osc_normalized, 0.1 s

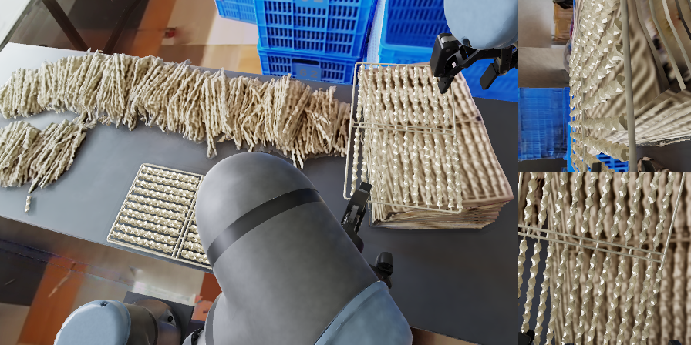R 478 -202 331, 0 -1 -100, 23 -97 1, 61. L 361 -95 123, 94 -27 -20, -21 0 -98, 28. Camera 72 -6 761, 42 19 -89, 21 -97 -11

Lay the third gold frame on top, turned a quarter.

[0.000, 0.000, 0.000, 0.000, 0.000, 0.000, -0.41, -0.001, -0.001, 0.045, -0.003, 0.002, -0.003, 1.00]
